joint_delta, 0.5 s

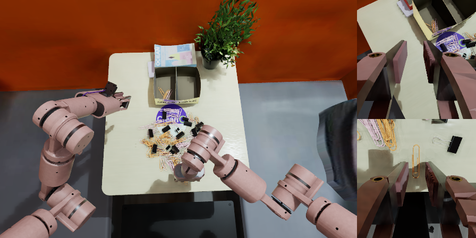R joints -38 112 63 -62 16 110 54, 305 -26 29, -1 -1 -100, -1 -100 1, 21. L joints -136 -110 106 -103 1 113 -12, 545 173 209, 48 -27 -83, -48 -88 1, 20. Camera 207 23 943, 33 -3 -94, -3 -100 2

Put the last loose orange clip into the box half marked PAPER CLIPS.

R505499505509499489493501 L500500500500500500500501
